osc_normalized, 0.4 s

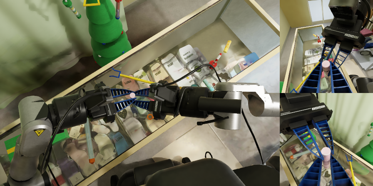R 336 11 269, 38 82 -42, 91 -42 0, 17. L 338 21 295, 8 -93 -37, -100 -8 0, 17. Camera 186 31 910, 25 -6 -97, -25 -97 0

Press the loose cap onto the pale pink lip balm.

[0.001, -0.003, 0.044, 0.000, 0.000, 0.000, 1.00, -0.002, -0.002, 0.002, 0.000, 0.000, 0.000, 1.00]
